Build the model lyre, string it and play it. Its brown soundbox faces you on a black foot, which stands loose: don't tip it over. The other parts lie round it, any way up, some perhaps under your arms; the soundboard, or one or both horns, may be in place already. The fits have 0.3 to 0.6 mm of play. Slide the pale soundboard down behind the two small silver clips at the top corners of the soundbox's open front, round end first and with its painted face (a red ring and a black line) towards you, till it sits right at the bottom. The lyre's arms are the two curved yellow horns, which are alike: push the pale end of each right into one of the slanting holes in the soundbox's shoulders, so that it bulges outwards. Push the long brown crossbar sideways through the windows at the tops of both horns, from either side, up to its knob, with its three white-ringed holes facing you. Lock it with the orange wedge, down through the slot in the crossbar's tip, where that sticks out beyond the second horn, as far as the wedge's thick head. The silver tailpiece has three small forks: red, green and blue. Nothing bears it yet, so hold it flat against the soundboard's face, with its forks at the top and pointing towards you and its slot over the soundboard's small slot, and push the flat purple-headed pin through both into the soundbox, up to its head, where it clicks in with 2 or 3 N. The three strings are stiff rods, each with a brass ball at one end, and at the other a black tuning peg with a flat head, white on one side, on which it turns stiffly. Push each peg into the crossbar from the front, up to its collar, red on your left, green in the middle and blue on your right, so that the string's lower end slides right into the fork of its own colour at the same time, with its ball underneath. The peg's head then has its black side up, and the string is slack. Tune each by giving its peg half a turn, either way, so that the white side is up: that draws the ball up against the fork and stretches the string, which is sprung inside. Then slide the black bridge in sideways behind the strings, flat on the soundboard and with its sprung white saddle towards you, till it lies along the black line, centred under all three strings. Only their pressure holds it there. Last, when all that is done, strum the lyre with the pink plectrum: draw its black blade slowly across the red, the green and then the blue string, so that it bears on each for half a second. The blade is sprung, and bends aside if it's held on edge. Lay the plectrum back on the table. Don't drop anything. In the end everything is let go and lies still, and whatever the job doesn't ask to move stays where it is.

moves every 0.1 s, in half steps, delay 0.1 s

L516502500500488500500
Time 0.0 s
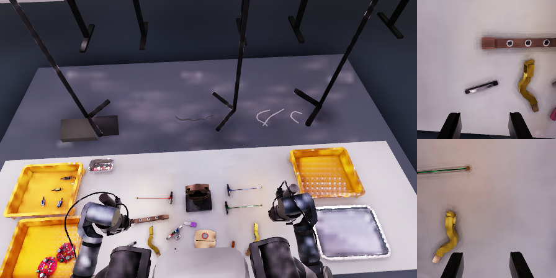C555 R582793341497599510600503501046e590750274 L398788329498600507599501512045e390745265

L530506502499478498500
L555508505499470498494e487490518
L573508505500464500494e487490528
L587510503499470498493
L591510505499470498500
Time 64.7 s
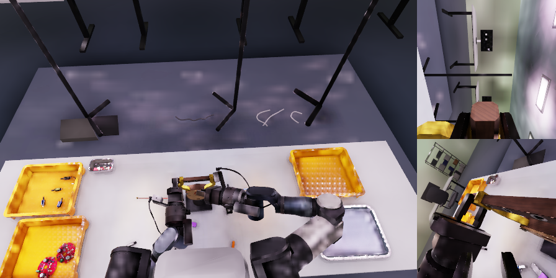C555 R487753358412535533547575546027e602711318 L462756374493501600501400501026e423762263

L508500501e488500517
L506500501
hold
hold
hold
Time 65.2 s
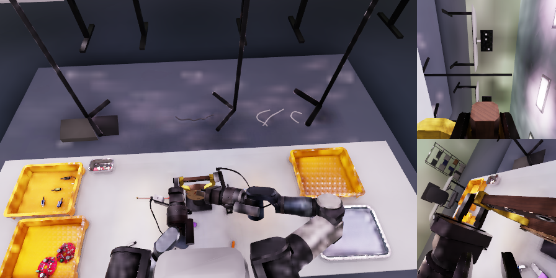C555 R487753358412535533547575546027e602711318 L463756374492501600502400501026e422763265

L502500499502502499514
L500500500502502499509
L500502500500500500506
hold
hold
hold
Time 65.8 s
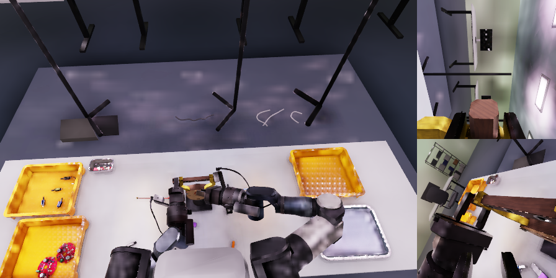C555 R487753358412535533547575546027e602712317 L463756374493501600501400501034e422762265

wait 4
R503506498509494498500 L502500486
R506512495516486498500 L503498472
R515532493525476496500 L504498466
R523544490533470494500 L503500469
R533562487537464491500 L503500475
R536570484541458490500 L501498479e487496493
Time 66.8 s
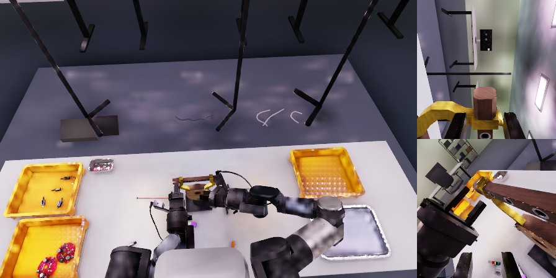C555 R491760355408531522537559571027e603714316 L464756367493501600501400501034e421762260

R543580484539458492500 L500498487e488496502
R545582479537458491500 L502498496
R548582480535456490500 L501496502
R548580477535454490500 L501496502
R549576479534452491500
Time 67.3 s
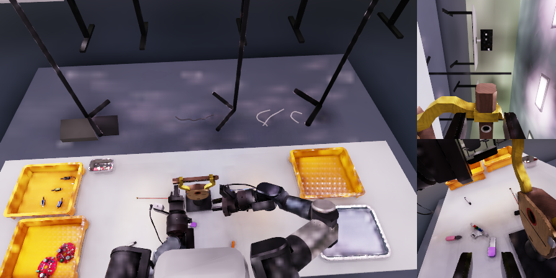C555 R503780350407536494504525597027e600721316 L464756365493501600501400501034e420761259

R551572477533450489500
R549568479531450491500
R548562477528448490500
R547556475525446490500
R544550478524446491500
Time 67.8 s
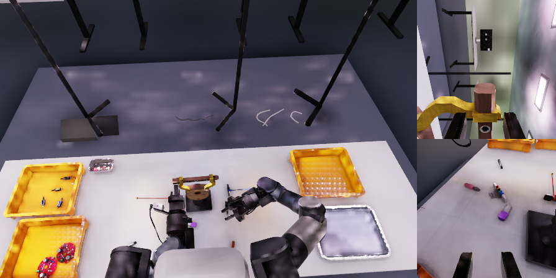C555 R517799343421550464458498591027e591726322 L464756365493501600501400501034e420761259

R540546476520444489500
R537540476517444489500
R533532477514442489500
R528530475513442487500 Le492500509
R518522478508444488500 Le492500509
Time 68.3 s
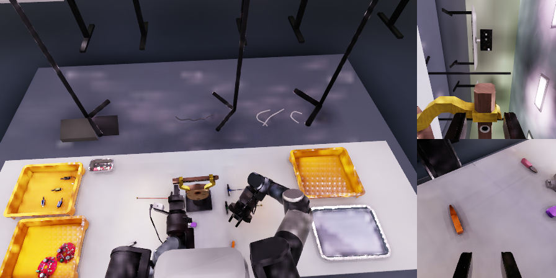C555 R528810336453565440417491555027e579728330 L464756365493501600501400501034e419761259

R515518480506448488500
R506512485503458490500e446488528
R503510488501468492500e450488524
R500514487502482493500
R498518481500492497500
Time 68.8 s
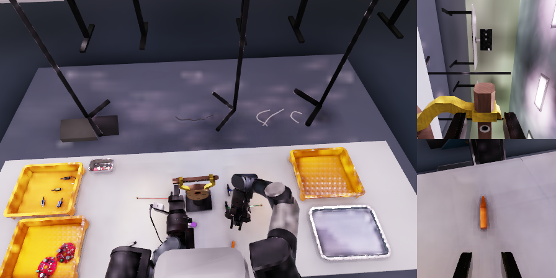C555 R531814332484570430402498520027e567726336 L464756365493501600501400501034e419761260

R499512486
R498506491
R500504497
R500502497
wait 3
R498512488
R495524478502500499500
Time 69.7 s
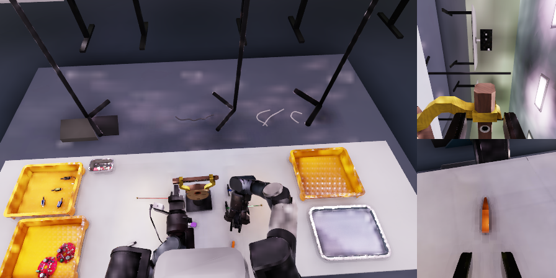C555 R531816330486570430402499518027e566728336 L464756365493501600501400501034e419761261

R497532467
R496536463502502499500
R495532465
R496524473
R496518483e492504499
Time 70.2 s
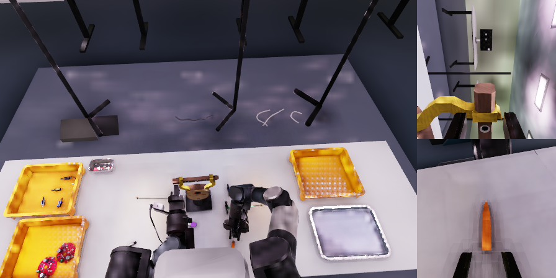C555 R530824322486571431402500519027e566731333 L464756365493501600501400501034e419761261

R496514485e493502501
R498508494
R496506495
R499504496
hold
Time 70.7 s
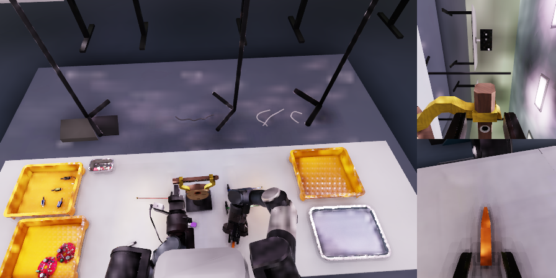C555 R529827319487571431402500519027e565732333 L464756365493501600501400501034e419761261

R501500502500500500473
R501500502500500500473
R500500500500500500488
R500500500500500500490
R500500500500500500490
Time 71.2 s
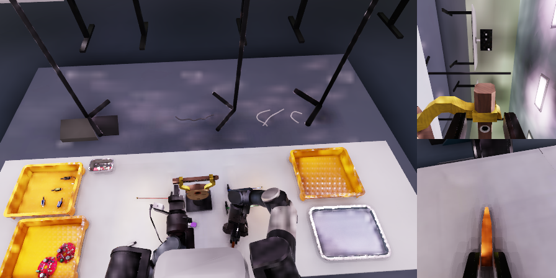C555 R529827319487571431402500519011e566731333 L464756365493501600501400501034e419761260

R500500500500500500490
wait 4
R500480500 L500508497489502499500
R500458500501498502490 L502514493476504496500
R499458508513498500490 L502528486463506492500
R499466511523498500490 L503542482453508489500
R497460515527496499490 L506556472447510488500
R495452522530494499490 L508566468444512488500
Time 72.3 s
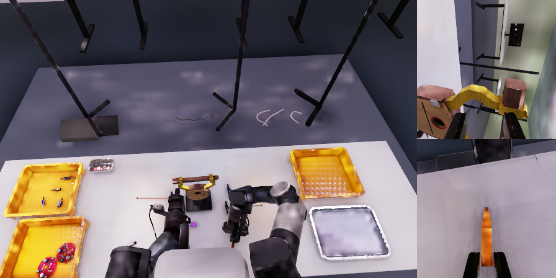C555 R528819320488578439402498518011e574722335 L465765362500533594496406533034e418761261

R488434533533494499490 L510574464442510488500
R486422540534494498490e534430504 L510578464442510488500
R480408552540494499490e528426500 L513582464443510486500
R475396558541494500490 L510586464443510489500
R473390565540492499490 L511586466440510489500
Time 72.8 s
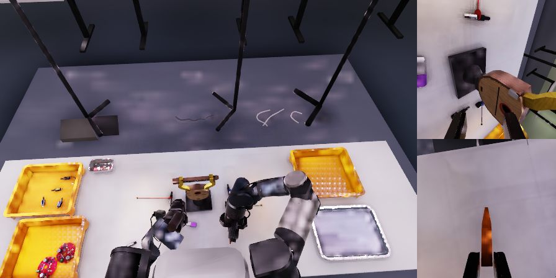C555 R525800329492594466401496513011e581703338 L469787350516578561493439579034e418761269

R474390567537494499490 L512582470442510488500
R472392568537494499490 L511570478446510490500
R471392569537494499490 L509564483446510490500
R468392569537494499490 L509544495458508492500
R471392569537494499490 L507530499469504494500e491486559
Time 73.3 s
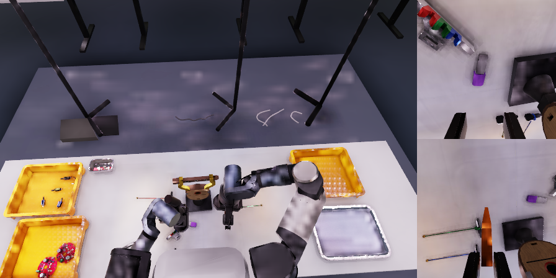C555 R518772346495600499400495506011e580684338 L472807342529595512499488599034e420762282

R471394569540494499490 L508526501483502495500e483486539
R469394571540496499490 L502530503493502501500
R468394572544494498490e482472499 L507518499
R466396576550492499490e480480501 L506504501
R469418563552492497490 L501500502
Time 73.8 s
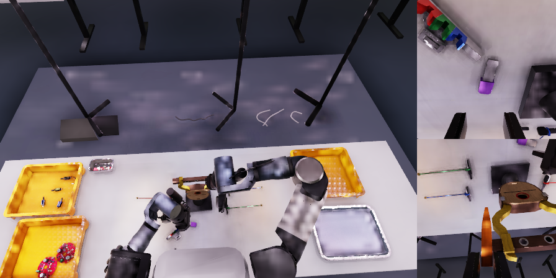C555 R510745365496593536400496499011e576672337 L474813342531595500501500600034e419760289

R474434554556492496490 Le483492508
R484468531544492498490 Le480492511
R493496513532494498490
R498518504517498496490e488524514
R502530499508500497490e490528513
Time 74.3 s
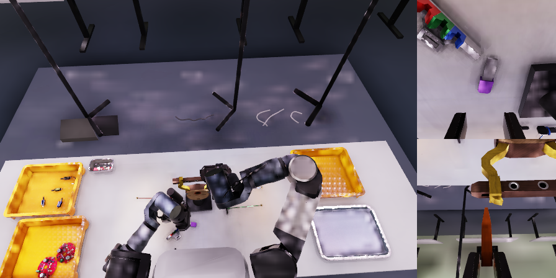C555 R506734376495572569400499493012e571670338 L474812342531595500501500600034e418759290

R500518497
R502506499
hold
hold
hold
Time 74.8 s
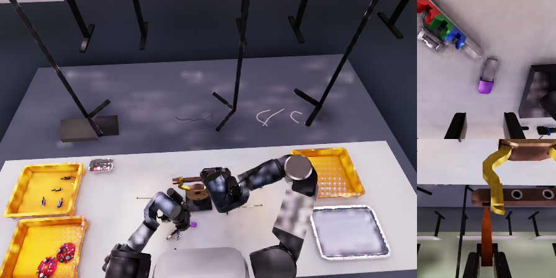C555 R506737376495570571400500493012e569673340 L474813342531595500501500600034e417759290

R499502498498498501490
R499504498496498501490
R500504497
R500502500497500500490
R500504500
hold
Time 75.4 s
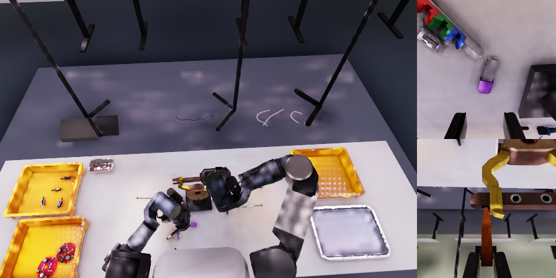C555 R505739375494572569400500492012e570674340 L474813342531595500501500600034e417759290

R500504500
R500504500
R500506500
R500506500
R499508498
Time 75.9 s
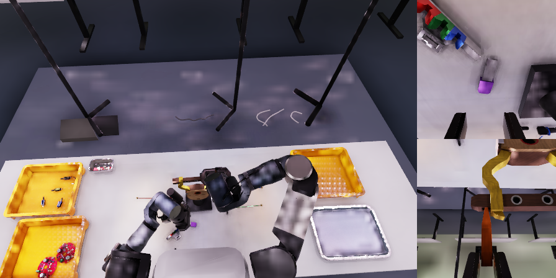C555 R505739375494572569400500492012e570674340 L474813342531595500501500600034e417759290

R500510497
R502516496
R502520496
R502526493
R500500500500500500490
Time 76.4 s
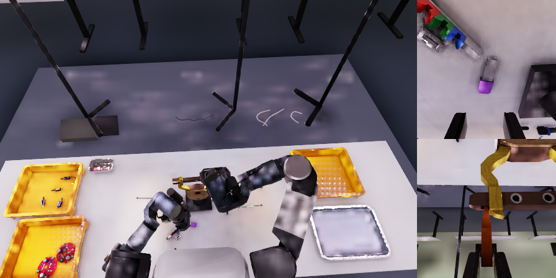C555 R505739376494570571400499492012e570675340 L474813342531595500501500600034e417759290

R500500500
hold
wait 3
R502504499
R500508497
R500512497
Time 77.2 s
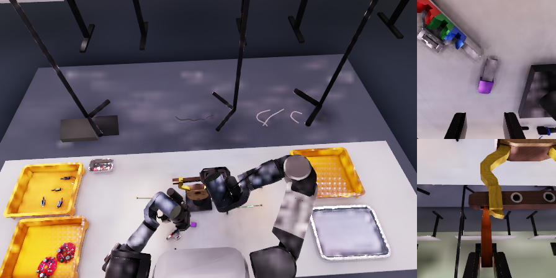C555 R505739377494570571400499492011e569675340 L474813342531595500501500600034e417759290

R500516497
R502518499
R500516500
R500520497
R500522497
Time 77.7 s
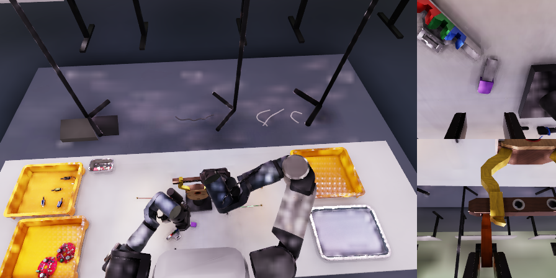C555 R505742377494570571400499492011e569676341 L474813342531595500501500600034e417759290

R499520496
R499518496
R499518496
R499518496e491496502
R499514496e493494501
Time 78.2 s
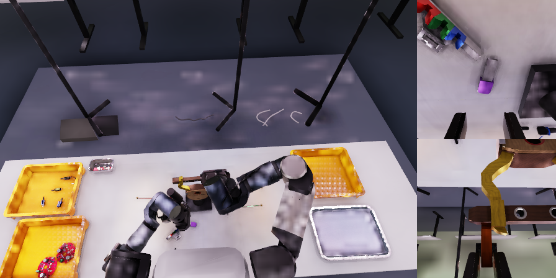C555 R505745377494570572400499492011e568678341 L474813342531595500501500600034e417759290

R499510496
R499508496
R499508496
R499508496
R499506496
R499506496
R499508496
R499510496
R499514496
R499514496
R499514496
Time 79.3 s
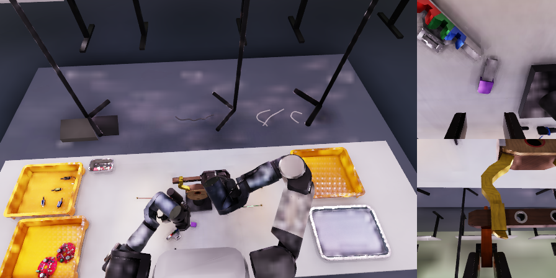C555 R505746377494570572400499492011e568677341 L474813342531595500501500600034e417759290

R499512496
R499510496
R499510496
R499510496
R499510496
R499510496
R499510496
R499510496
R499510496500500500514
R499510496500500500510
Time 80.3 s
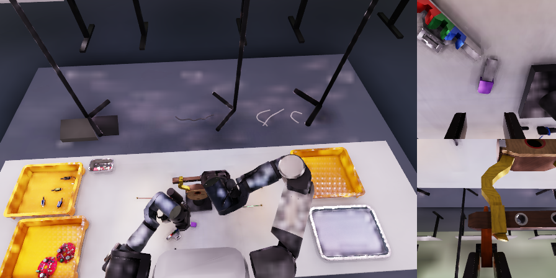C555 R505747377494570572400499492013e568678342 L474813342531595500501500600034e417759290

R499506496497498500505
hold
hold
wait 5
R500490490 L492498493498490504500
R502480480 L483498488497480510500
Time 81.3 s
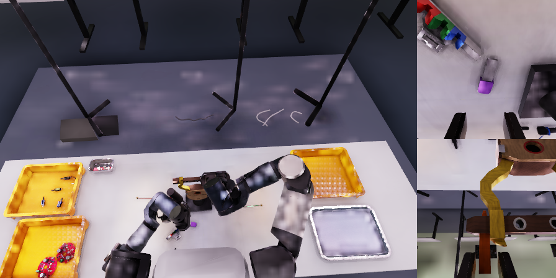C555 R505747376494570571400499492021e568678342 L474812342531595500499500600034e417759290

R501476476 L459490468496468514494
R503478478 L443482454494460518494
R501482482 L420476444493456521493e449488459
R500486484 L406470440492452522500e436478459
R500492490 L415480448492456522495
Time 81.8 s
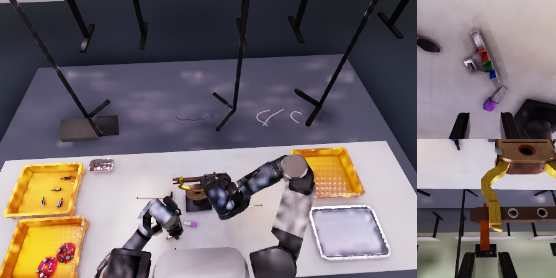C555 R505742371494570571400499492021e568675341 L459808332515599503463503593027e411758282

R500498497 L436492464494460518500
L460508478496468514495e477488493
L477520487496474511500e476486509
L491526495498488507500
L497528500
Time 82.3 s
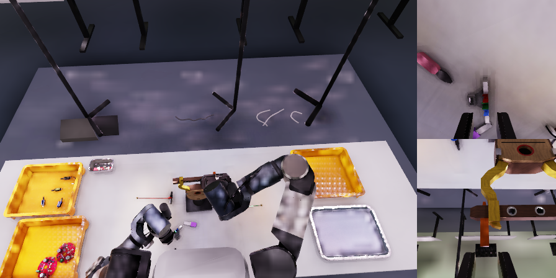C555 R505741370494570571400499492021e568674340 L447809325501600500437500577020e404755278

L499516498e491494507
L499506496e490494510
hold
hold
hold
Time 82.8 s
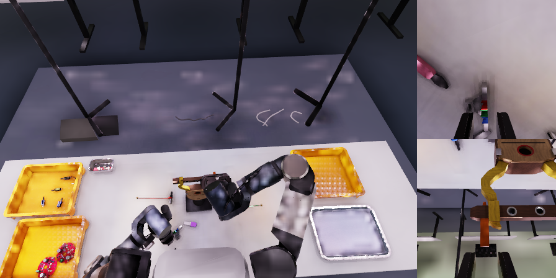C555 R505741370494570571400499492021e568674340 L446812325500600500436500577020e403755278

L503514500498498501500
L504530502498496501500
L506542501500496500500
L504550499500496500500e497498505
L501546494e493496508
L496534498
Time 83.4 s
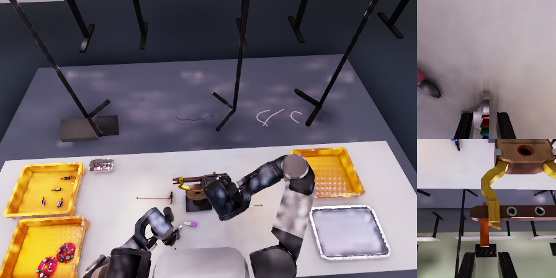C555 R505741370494570571400499492021e568674340 L447821326500600500433500575020e404755279

L498524501
L500520500
L502514499
L502510499
L502506499
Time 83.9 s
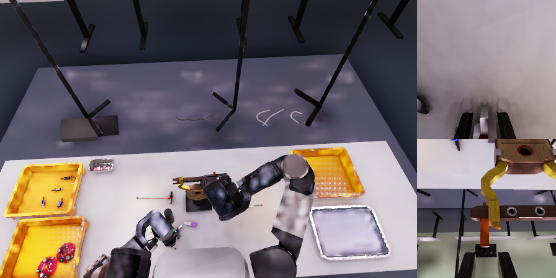C555 R506742370494570571400499492020e568674340 L447827326500600500433500575020e404755279

Le495496507
L499500498500500500480e495496507
L497500500501500502480
L500500500500500500492
L502500499500500500493
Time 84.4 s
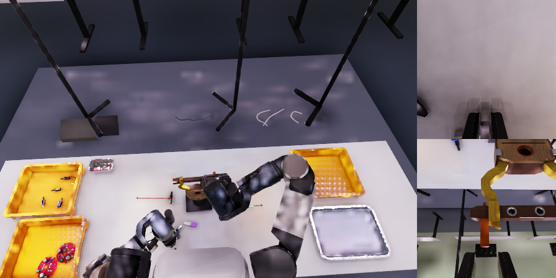C555 R506742370494570571400499492020e568674340 L447827326499600500433499575008e403755280

L500500500500500500493
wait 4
R498504494496490501500 L500478500
R495508491490480500500 L500458500
R492518481488468504500 L503442510502522503493
R486528470489458512500 L505434516505544506493
R485542458494452518500 L513418533507556505493
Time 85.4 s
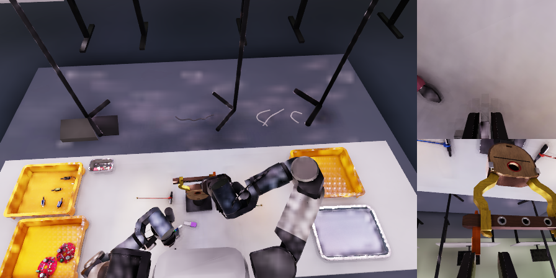C555 R503744367478575563404496472020e577676337 L447818326497600500443498582008e401753283

R480550449497448522500e587560461 L518406545508560507493e478454594
R481556444503452523500e577572462 L521402555509556505493e484446605
R482554445508458527500 L516406556508554507493
R486548450508466519500 L519410556508550507493
R492540461507476515500 L522412557508550507493
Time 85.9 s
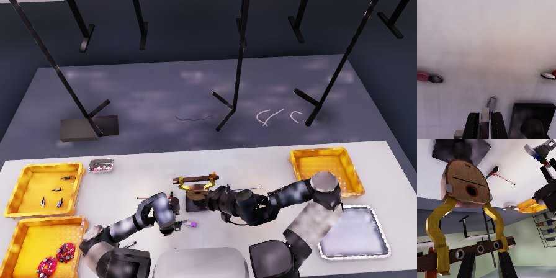C555 R497756354438563546429480432020e595690328 L451795336494600507491493599008e398742304

R493526475507484512500 L522420554507552505493e502426583
R498522484503490508500e526556469 L517426550508552507493e501424568
R495514491505492506500 L510446538508540507493
R497514490502494506500 L508466527505530503493
R494512489503494508500 L506480513502522503493e492456522
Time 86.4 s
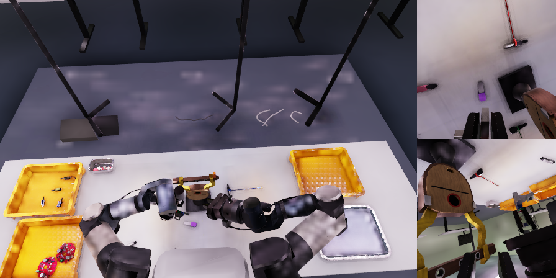C555 R495761347426555540442479422020e602703320 L456778347493599514535489593008e400728320

R494512489505494506500e515550465 L503486510501516502493e488452520
R494514487503492508500 L498492507501510502493
R493514485503492508500 L500498503
R493518485507492509500 Le495470509
R489518480507488512500 Le493460513
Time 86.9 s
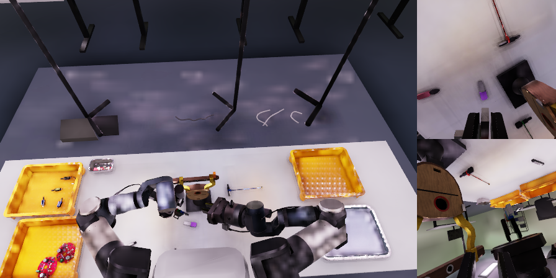C555 R493764343420547536450480416020e605715312 L456776348494599515544489589008e398722323

R488526476508488514500 L497496505
R485528471513486513500
R481530467516490513500
R475528466520492512500 Le494458512
R480520478521500501500 Le494452512
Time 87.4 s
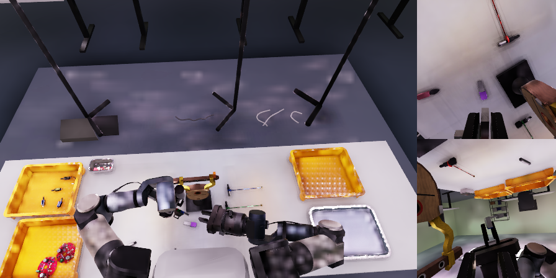C555 R488770335411533530464487408020e604730298 L456775349494599515544489589008e398718324

R485510491524510491500 L495496504
R489498499523512490500
R492496503520514489500
R489500512517510492500 Le499468508
R482506512508506497500 Le499466508
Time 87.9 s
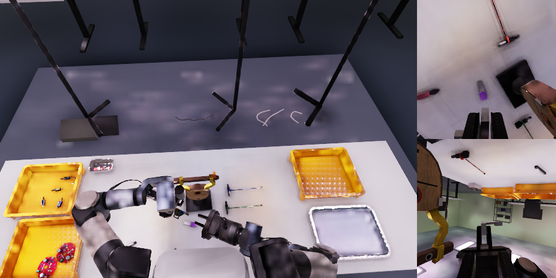C555 R484772334416532543458510410020e598743283 L456775349494599516544489589008e397713325

R490506510
R498502504
R501502504
R501502504
R501502504
